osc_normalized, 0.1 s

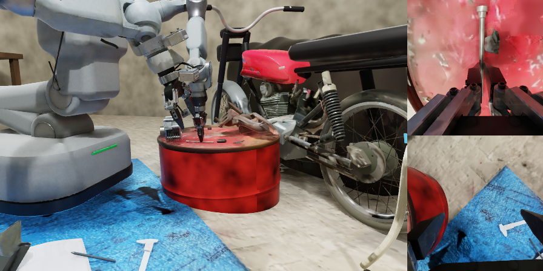R 451 -177 148, 34 20 -92, 0 -98 -21, 101. L 369 205 17, 3 9 -100, -1 100 9, 7. Camera 723 -948 267, -28 94 -19, 96 29 0

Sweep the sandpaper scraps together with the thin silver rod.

[0.000, 0.000, 0.000, 0.000, 0.000, 0.000, -1.00, -0.016, 0.090, 0.009, -0.004, -0.002, 0.085, 1.00]
